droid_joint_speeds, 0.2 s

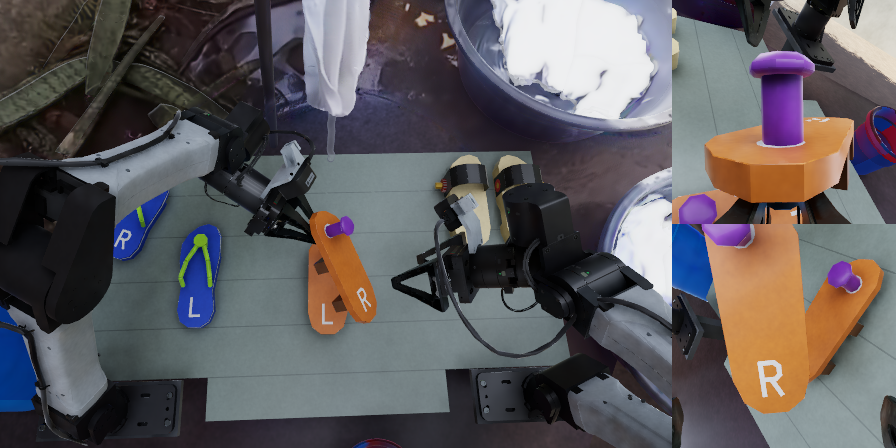R joints 22 63 29 -21 -46 12, 182 -129 270, 10 82 -56, 48 -53 -70, 97. L joints -29 124 83 -58 71 70, 250 17 253, -50 -81 -32, -83 33 45, 17. Camera 55 3 883, 31 -3 -95, -3 -100 2

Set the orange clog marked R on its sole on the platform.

[-0.02, -0.05, -0.22, 0.26, -0.04, -0.55, 0.00, 0.00, -0.01, -0.01, 0.01, 0.02, -0.01, 1.00]
